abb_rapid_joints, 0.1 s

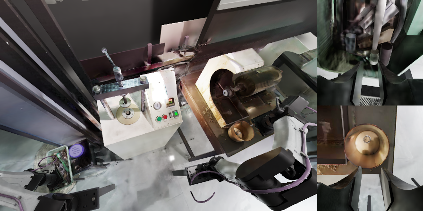R joints -57 76 58 -42 12 20, 145 -576 141, 9 -52 -85, -98 -18 0, 34. L joints 61 173 66 17 0 28, 103 529 -333, 1 1 -100, 54 -84 0, 25. Camera 52 -1 732, 43 -17 -89, -20 -98 10
T_ROB_R: MoveAbsJ [-56.9,76.0,58.3,-42.0,12.0,19.6], vmax, fine, tool0;
T_ROB_R: g_MoveTo 33.7;
T_ROB_L: MoveAbsJ [61.1,172.8,66.2,17.3,0.0,28.3], vmax, fine, tool0;
T_ROB_L: g_MoveTo 24.6;

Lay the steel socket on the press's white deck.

T_ROB_R: g_MoveTo 33.3;
T_ROB_L: MoveAbsJ [60.9,173.5,66.6,17.6,0.0,28.2], vmax, fine, tool0;
T_ROB_L: g_MoveTo 24.0;
